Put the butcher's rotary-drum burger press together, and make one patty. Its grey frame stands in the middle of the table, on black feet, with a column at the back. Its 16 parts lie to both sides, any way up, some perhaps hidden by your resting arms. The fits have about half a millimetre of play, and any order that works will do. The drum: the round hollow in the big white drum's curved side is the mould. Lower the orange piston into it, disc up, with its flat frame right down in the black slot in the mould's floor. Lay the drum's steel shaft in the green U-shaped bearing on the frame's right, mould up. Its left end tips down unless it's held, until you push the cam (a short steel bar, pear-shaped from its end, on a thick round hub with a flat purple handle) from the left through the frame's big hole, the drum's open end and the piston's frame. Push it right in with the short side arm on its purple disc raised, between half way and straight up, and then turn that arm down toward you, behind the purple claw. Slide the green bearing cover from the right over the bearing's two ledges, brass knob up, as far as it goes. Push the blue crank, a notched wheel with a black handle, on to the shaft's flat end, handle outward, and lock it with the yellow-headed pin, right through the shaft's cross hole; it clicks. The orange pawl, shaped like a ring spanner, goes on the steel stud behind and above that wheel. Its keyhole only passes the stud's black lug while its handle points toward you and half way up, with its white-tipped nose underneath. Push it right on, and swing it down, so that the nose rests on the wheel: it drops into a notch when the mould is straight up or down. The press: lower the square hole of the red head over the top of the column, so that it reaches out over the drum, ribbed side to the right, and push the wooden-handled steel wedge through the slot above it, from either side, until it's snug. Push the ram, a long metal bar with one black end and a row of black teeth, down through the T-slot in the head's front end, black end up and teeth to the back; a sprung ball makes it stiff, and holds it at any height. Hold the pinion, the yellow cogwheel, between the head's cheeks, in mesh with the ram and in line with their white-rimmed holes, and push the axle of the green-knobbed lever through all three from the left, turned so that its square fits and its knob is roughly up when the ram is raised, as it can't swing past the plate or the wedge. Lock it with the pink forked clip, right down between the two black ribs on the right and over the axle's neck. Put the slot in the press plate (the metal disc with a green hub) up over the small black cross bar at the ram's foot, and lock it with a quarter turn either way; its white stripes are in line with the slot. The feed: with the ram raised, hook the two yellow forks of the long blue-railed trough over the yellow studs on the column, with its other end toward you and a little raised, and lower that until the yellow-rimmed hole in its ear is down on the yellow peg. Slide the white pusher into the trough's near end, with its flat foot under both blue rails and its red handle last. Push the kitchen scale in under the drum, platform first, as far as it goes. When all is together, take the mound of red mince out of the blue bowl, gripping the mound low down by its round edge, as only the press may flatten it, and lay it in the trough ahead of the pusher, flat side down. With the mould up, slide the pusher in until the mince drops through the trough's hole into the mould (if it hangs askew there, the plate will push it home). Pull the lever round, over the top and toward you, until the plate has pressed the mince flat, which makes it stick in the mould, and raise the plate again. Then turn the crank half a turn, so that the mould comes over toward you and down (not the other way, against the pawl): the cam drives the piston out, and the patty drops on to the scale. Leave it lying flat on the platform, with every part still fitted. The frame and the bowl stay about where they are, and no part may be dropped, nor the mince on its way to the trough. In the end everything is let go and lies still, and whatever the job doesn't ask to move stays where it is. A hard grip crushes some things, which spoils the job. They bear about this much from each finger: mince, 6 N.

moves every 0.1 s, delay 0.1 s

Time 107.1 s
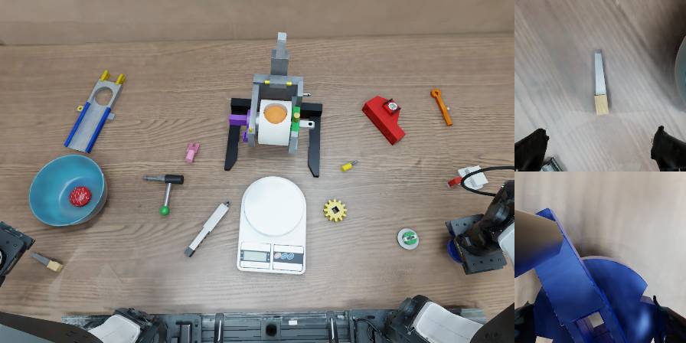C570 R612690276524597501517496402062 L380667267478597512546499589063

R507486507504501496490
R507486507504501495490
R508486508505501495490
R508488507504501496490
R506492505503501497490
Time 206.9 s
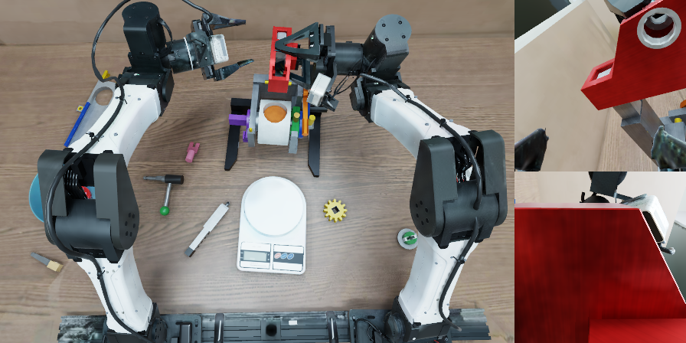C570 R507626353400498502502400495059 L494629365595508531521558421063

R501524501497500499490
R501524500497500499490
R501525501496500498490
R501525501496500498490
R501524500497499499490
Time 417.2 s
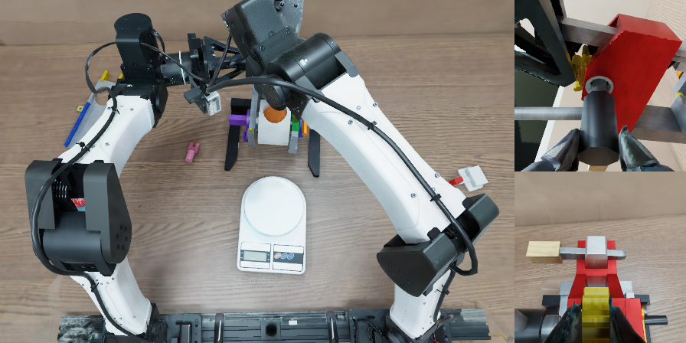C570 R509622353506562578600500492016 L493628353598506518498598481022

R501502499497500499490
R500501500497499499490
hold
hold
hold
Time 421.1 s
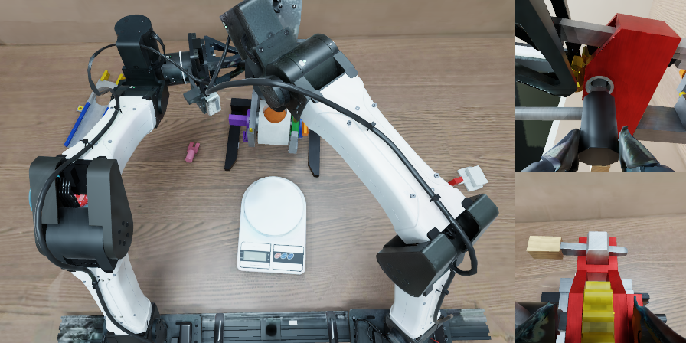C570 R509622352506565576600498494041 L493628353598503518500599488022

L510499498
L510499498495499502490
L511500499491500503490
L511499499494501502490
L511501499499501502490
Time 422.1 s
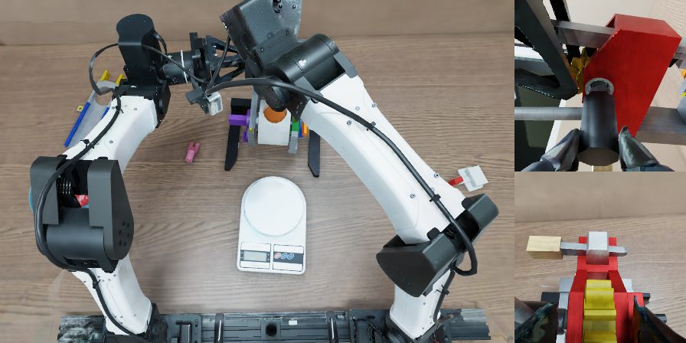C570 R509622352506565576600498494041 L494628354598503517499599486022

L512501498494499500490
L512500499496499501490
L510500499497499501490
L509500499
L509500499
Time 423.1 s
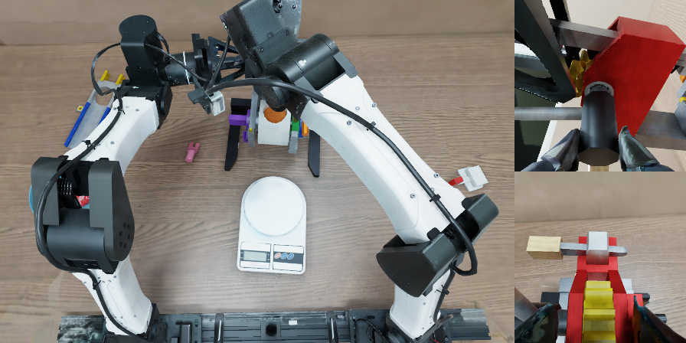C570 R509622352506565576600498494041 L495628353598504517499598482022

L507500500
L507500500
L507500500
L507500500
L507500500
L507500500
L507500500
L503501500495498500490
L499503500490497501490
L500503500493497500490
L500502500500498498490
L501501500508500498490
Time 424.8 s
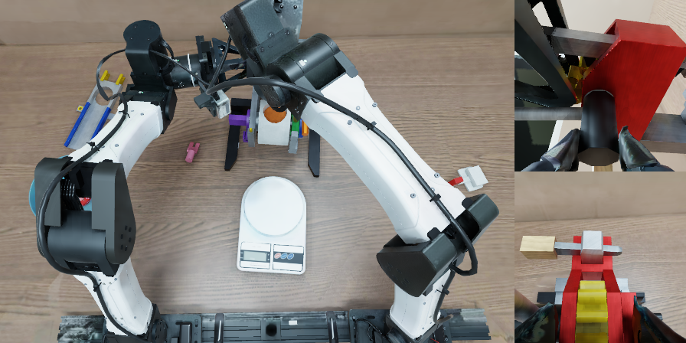C570 R510622352508565576600497493041 L497628353598504519499599485022

R498501500 L499501503490502502490
L500503503491500501490
L500504502497499499490
L501504502502498497490
L501503501507498496490
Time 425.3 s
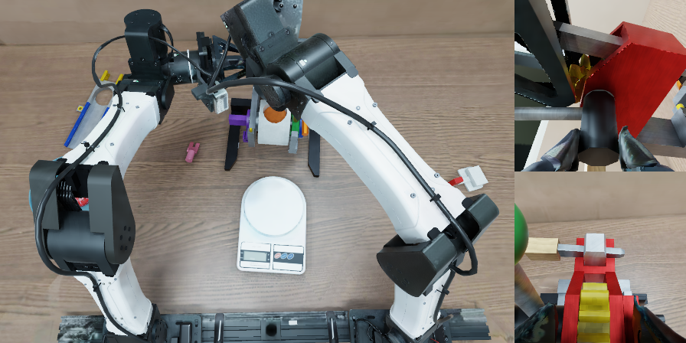C570 R509622353507564576600498493041 L497628353598505518498598482022

L502501500509498496490
L501501500503499498490
L501501500498501500490
L500501501496501501490
L498500503495501501490
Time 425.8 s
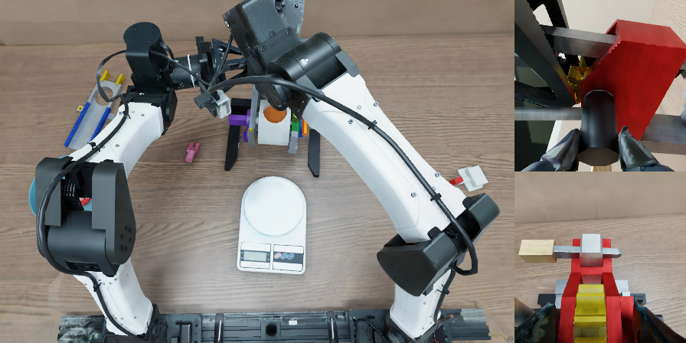C570 R510622353507564576600498493041 L497628353598503520500599484022

L498500503
L498500503
L498500503
L498501503
L498500503
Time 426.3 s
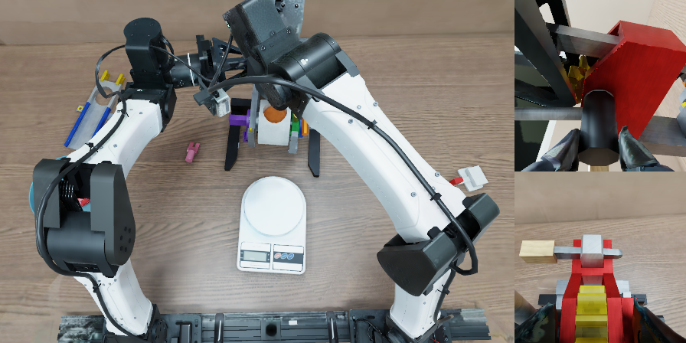C570 R510622353507565576600498493041 L497628353598504519499598481022

L498500503
L499500503
L499500503
L499500502
L499500502
L499500502
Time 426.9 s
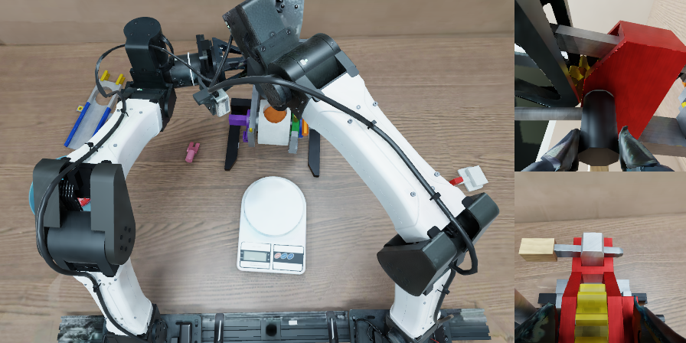C570 R510623353507565576600498493041 L497628353598504519499598481022

L499500502
L499500502
L499500502
hold
R501498500
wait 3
R500498500
R501500499
R501502499499500499500
R501502499
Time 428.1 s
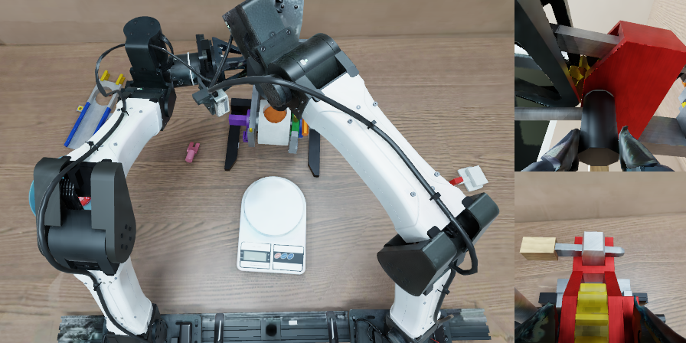C570 R510623353507565575600498493041 L497628353598504518499598482022

hold
R499492493502501500500
R498484487503502501500
R497478480503499499500
R498473478503498498500
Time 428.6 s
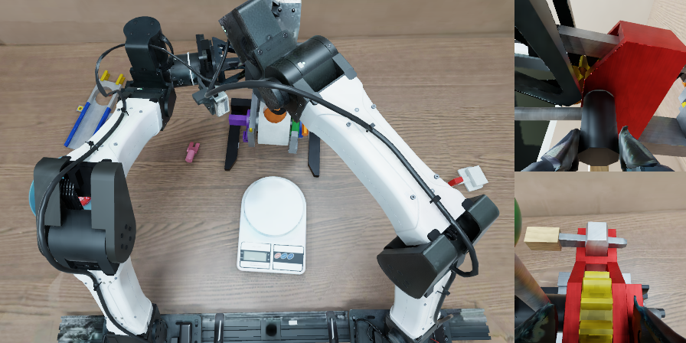C570 R507623349506566575600497495041 L497628353598504518499598482022

R503473481503495496500 L501499501493500501490
R505474485503493494500 L502498501486500502490
R506479488503491493500 L502499501482500502490
R505485488502488491500 L502499500482500502490
R504493489501487490487 L502499500481499502490
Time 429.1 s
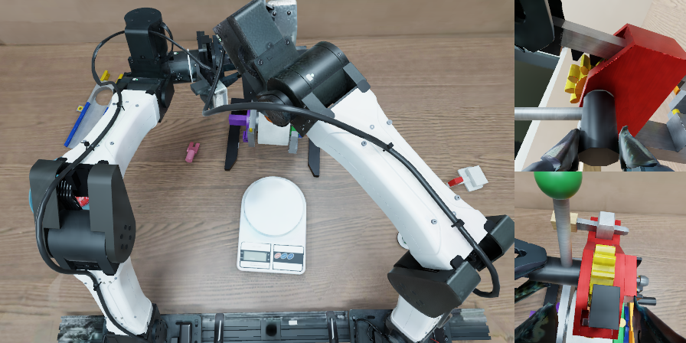C570 R508616342502566575600492505041 L497628353598509516497593463022

R502498491500486489487 L502500501480499502490
R501500492500486489493 L502501501480500502490
R500501492500486490500 L502501501479500502490
R501500493500486490500 L502501501480500502490
R503499493501486491500 L502501501480500502490
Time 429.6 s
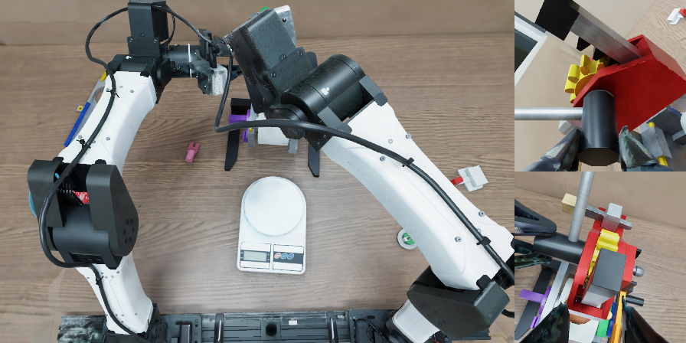C570 R508616338497567574596481521029 L497628354598517512495576435022

R502499494501487491500 L502501501480500502490
R503501494501487491500 L502501502481500502490
R502501495501487491500 L502501502481500501490
R503503494501486490500 L502502502481500501490
R503503493502484489500 L501503499480500501490
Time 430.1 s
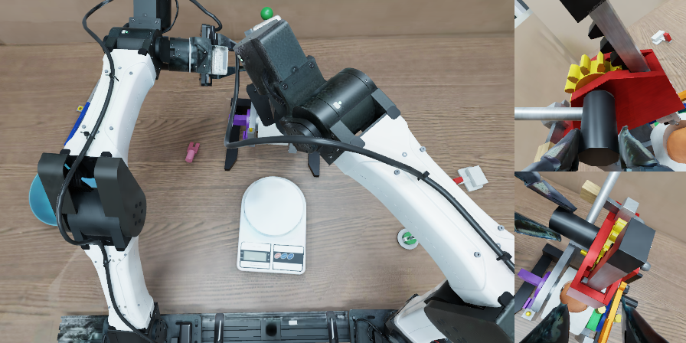C570 R508618334490567574588471538029 L497628354597524506493549413022

R503504492502483488500 L501503498479501501490
R502505490502479486500 L501503499486501500490
R502507489503475484500 L501503500494501498490
R502510486504471482500 L501503499498501498490
R503513483505469480500 L501503499
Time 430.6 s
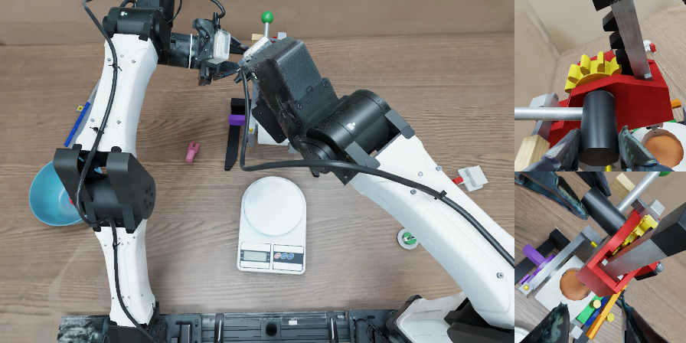C570 R507620329481567572571459557029 L497628353596527503493536407022

R504514483507470481500 L501503499
R505514484508471482500 L501503499
R506514487507475484500 L501503499
R506513489507478486500 L501503499
R505510493506484490500 L501503499
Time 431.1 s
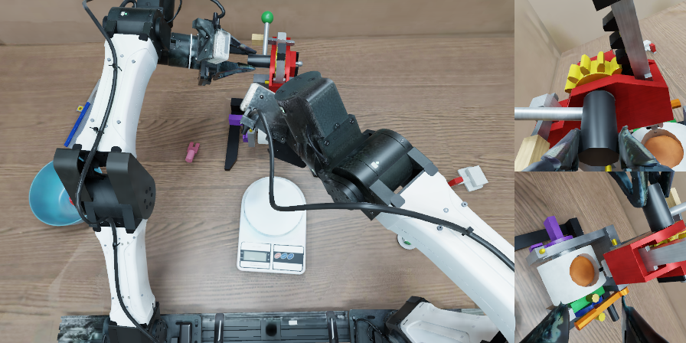C570 R509626321469565569538442572029 L497628353596527503493536407022

R505509495504489492500 L501503499
R504505499503493495500 L501503499
R504503502502496497500 L501503499
R504502503 L501503499
R503501503 L501503499
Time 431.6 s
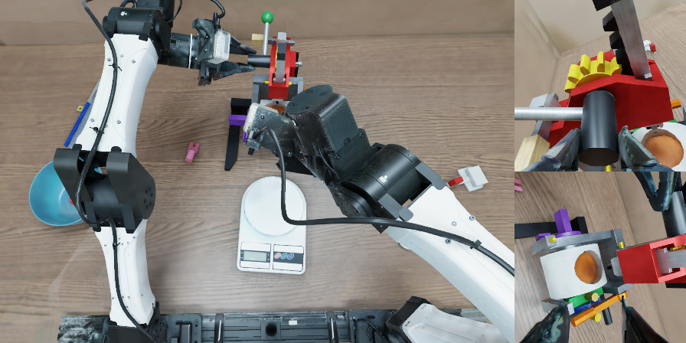C570 R509627320466565568529438573029 L497628353596527503493536407022

R503501503 L501503499
R503501504 L501503500
R503501503 L501503499
R502501501 L501503499
L501503499
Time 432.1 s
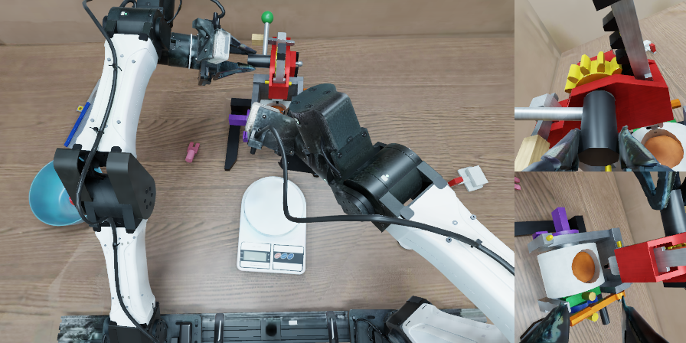C570 R510628321467565568528438573029 L497628353596527503493536407022

L501503499
L501503499
L501503499
L501503499
L501503499499501498524
L501503499499501498524
L500503499498501497515
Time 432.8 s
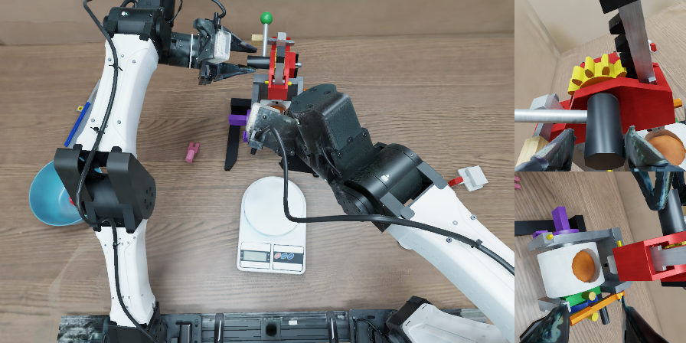C570 R510628321467565569528438573029 L499628353596527502491538408044

L496504500497500498500
L493504501497499498500
L495505501497499499500
R488506501501493494500 L485503503500498501500
R475511502502486488500 L473500506503497503500
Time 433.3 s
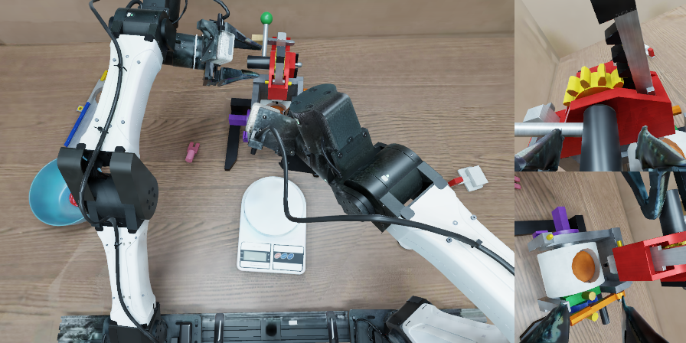C570 R510628321466565568525436573029 L498629352597525500492533406044

R462520504503479482500 L463501508498493507500
R450526506503474479500 L459503510495490511500
R445530505504470478500 L454508513491485515500
R443531504505467478500 L450513518489480518500
R443536503505465477500 L442518520485474520519
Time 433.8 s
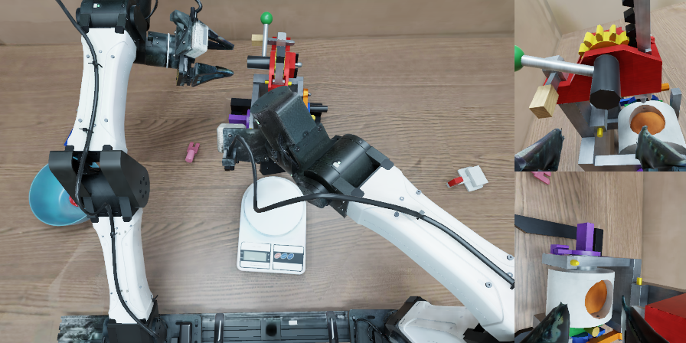C570 R493641322464573558484434573029 L481632358592537512505520402049

R444540502505464478500 L437518518482469520519
R446544503506464479500 L435511512481466519509
R448547503506464480500 L435502508483465518500
R450549505505466482500 L435500505484463516500
R452552505504467483500 L435503504484462514500
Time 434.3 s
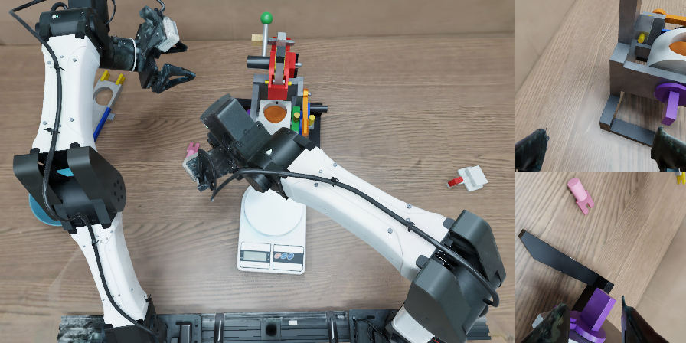C570 R476660324462581545440441554029 L456643364573560534542501409063

R456550506504471486500 L435506501483460512500
R460548506504474488500 L435507500483459511500
R465542505503479491500 L435507498485459511500
R469538505502482493500 L435505497487458510500
R474532504501486495500 L435504494488457509500
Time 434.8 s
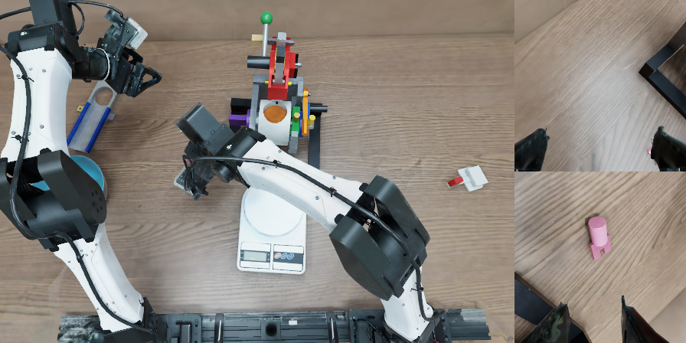C570 R466676327463585538422449536029 L435652366548574546576490436063

R478527503501489496500 L435503492489456509500
R483519500500492498500 L436502490490456509500
R486512499500495499500 L437501489492455508500
R488508498500496499500 L438500487494456508500
R488508498500497500500 L439499486495456508500
